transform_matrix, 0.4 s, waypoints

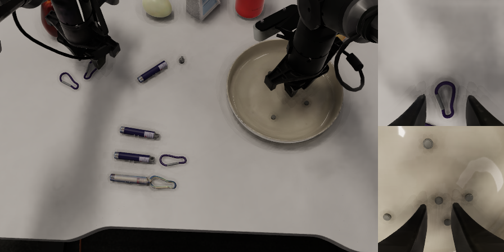R 384 -156 38, -2 -1 -100, 57 -82 -1, 21. L 429 222 31, -4 2 -100, -45 -90 0, 35. Camera -9 -8 715, 41 5 -91, 7 -100 -2
right matrix: 0.821 0.570 -0.021 0.384 0.570 -0.822 -0.008 -0.156 -0.022 -0.005 -1.000 0.038; gripper: 0.021
left matrix: 0.894 -0.446 -0.045 0.429 -0.445 -0.895 0.018 0.222 -0.048 0.004 -0.999 0.031; gripper: 0.035

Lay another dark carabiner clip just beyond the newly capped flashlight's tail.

right matrix: 0.821 0.570 -0.021 0.384 0.570 -0.821 -0.010 -0.156 -0.023 -0.004 -1.000 0.038; gripper: 0.022
left matrix: 0.893 -0.449 -0.025 0.425 -0.449 -0.893 0.013 0.222 -0.028 -0.001 -1.000 0.004
